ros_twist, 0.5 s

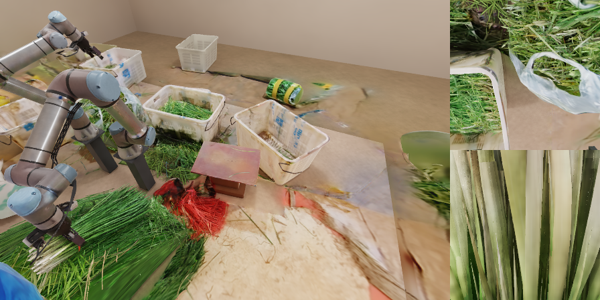R -544 -490 518, -2 -1 -100, 5 100 -1, 78. L 370 272 819, 46 0 -89, -1 100 0, 87. Camera -557 -1173 1350, 63 30 -71, 43 -91 0

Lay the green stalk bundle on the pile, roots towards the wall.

right_twist: {linear: {x: -0.001, y: -0.001, z: 0.003}, angular: {x: 0.00, y: 0.00, z: 0.00}}
right_gripper: {position: 0.088}
left_twist: {linear: {x: 0.000, y: 0.000, z: 0.000}, angular: {x: 0.00, y: 0.00, z: 0.00}}
left_gripper: {position: 0.087}
